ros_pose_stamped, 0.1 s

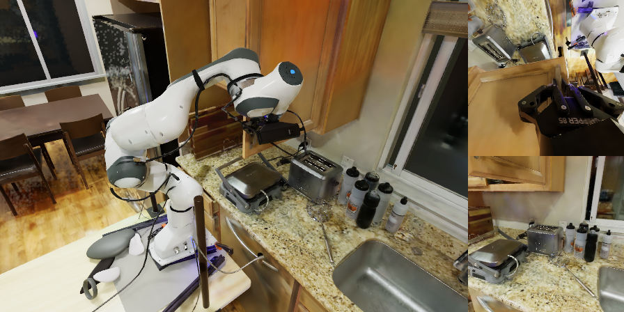R 252 -173 609, 21 58 -79, -95 31 -2, 15. Camera -319 -803 1060, 51 67 -55, 80 -60 0
pose: {position: {x: 0.2516, y: -0.1728, z: 0.6090}, orientation: {x: -0.556, y: 0.764, z: 0.184, w: 0.270}}
gripper: {position: 0.0146}

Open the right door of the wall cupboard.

pose: {position: {x: 0.2548, y: -0.1900, z: 0.6064}, orientation: {x: -0.572, y: 0.764, z: 0.180, w: 0.241}}
gripper: {position: 0.0000}
